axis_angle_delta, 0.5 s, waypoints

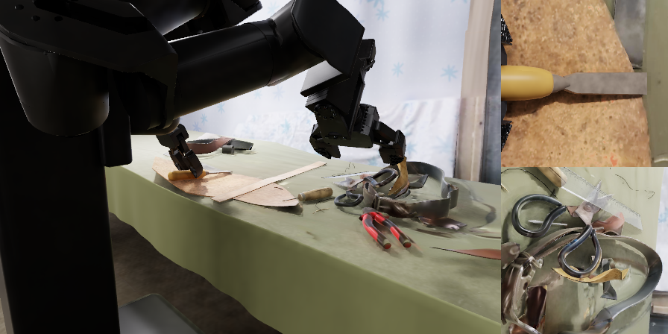R 266 -327 143, 78 23 -58, 28 -96 -1, 82. L 225 208 30, 46 3 -89, 5 -100 0, 29. Camera -345 -668 285, 66 71 -23, 73 -68 0

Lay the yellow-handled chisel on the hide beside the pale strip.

left position: -0.1 0.0 -0.1; rotation: 0.17 -0.84 0.52 0.1; gripper: 4.8
